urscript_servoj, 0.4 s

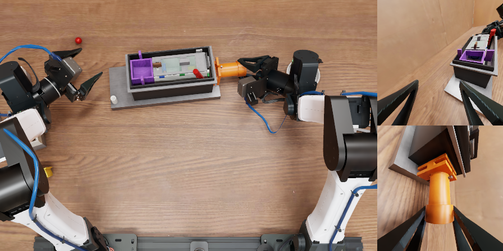R joints 1 122 56 33 -47 -94, 471 -120 52, 56 73 -38, 50 6 86, 43. L joints 24 109 50 30 64 45, 441 279 129, 71 -67 -21, -70 -65 -29, 74. Camera 28 35 895, 31 -1 -95, 0 -100 1
servoj([0.0196, 2.1340, 0.9793, 0.5731, -0.8136, -1.6375]) # right
rq_move(137) # right
servoj([0.4107, 1.9106, 0.8776, 0.5207, 1.1226, 0.7803]) # left
rq_move(51) # left

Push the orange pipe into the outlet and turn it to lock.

servoj([0.0266, 2.1494, 0.9631, 0.6439, -0.8019, -1.6214]) # right
rq_move(255) # right
rq_move(53) # left
